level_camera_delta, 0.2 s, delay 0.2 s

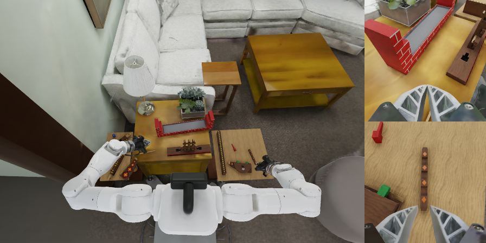R 531 1340 409, -14 87 48, 96 0 28, 24. L -246 1239 536, 58 68 45, 62 -1 -79, 0. Camera 1389, -1 87 50, 100 1 0

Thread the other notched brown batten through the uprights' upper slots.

R499521509500500500499 L500500500500500500500
